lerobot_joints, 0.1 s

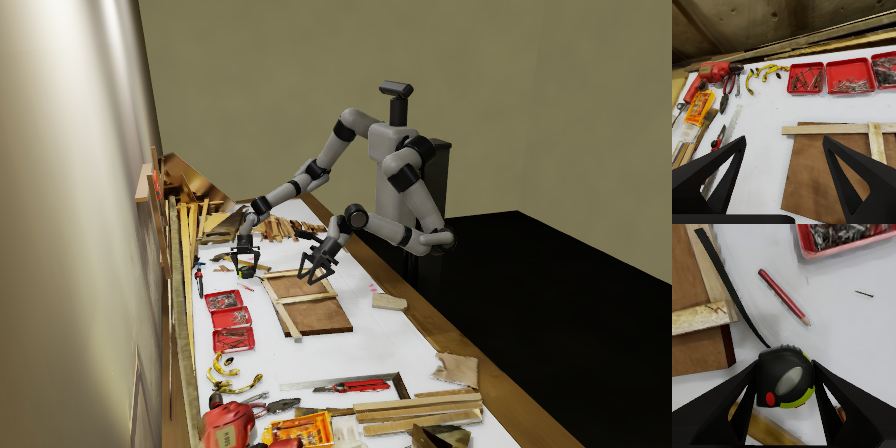R joints -23 29 -34 -82 -16 29 -60, 553 -139 27, 10 38 -92, 96 -27 -1, 58. L joints 23 33 15 -149 33 71 19, 464 290 180, 73 18 -66, 2 -97 -25, 89. Torso joints 665. Base. Camera 865 1536 821, -35 -87 -34, -93 37 0
{"right_j1.pos": -23.2, "right_j2.pos": 29.4, "right_j3.pos": -33.7, "right_j4.pos": -81.9, "right_j5.pos": -16.4, "right_j6.pos": 29.2, "right_j7.pos": -59.8, "right_grip.pos": 64, "left_j1.pos": 23.5, "left_j2.pos": 33.4, "left_j3.pos": 14.9, "left_j4.pos": -149.2, "left_j5.pos": 33.2, "left_j6.pos": 71.1, "left_j7.pos": 19.4, "left_grip.pos": 99, "t1.pos": 665.2, "forward.pos": 0.0, "left.pos": 0.0, "turn_left.pos": 0.0}

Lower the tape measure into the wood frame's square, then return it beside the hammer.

{"right_j1.pos": -23.0, "right_j2.pos": 28.6, "right_j3.pos": -33.5, "right_j4.pos": -80.7, "right_j5.pos": -16.9, "right_j6.pos": 28.4, "right_j7.pos": -59.8, "right_grip.pos": 49, "left_j1.pos": 23.5, "left_j2.pos": 33.4, "left_j3.pos": 14.9, "left_j4.pos": -149.2, "left_j5.pos": 33.2, "left_j6.pos": 71.1, "left_j7.pos": 19.4, "left_grip.pos": 99, "t1.pos": 665.2, "forward.pos": 0.0, "left.pos": 0.0, "turn_left.pos": 0.0}
